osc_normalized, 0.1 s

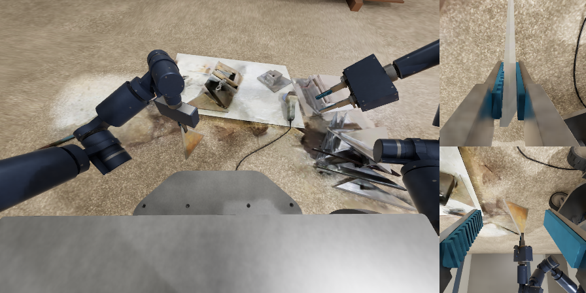R 521 -381 493, 5 64 -77, -100 9 0, 58. L 505 153 341, -4 1 -100, -45 -89 1, 9. Base. Camera 153 -2 890, 44 -1 -90, -1 -100 1

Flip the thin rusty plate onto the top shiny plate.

[0.000, 0.000, 0.000, 0.000, 0.000, 0.000, -0.24, -0.001, 0.005, 0.003, 0.000, 0.000, 0.000, 1.00, 0.000, 0.000, 0.000]
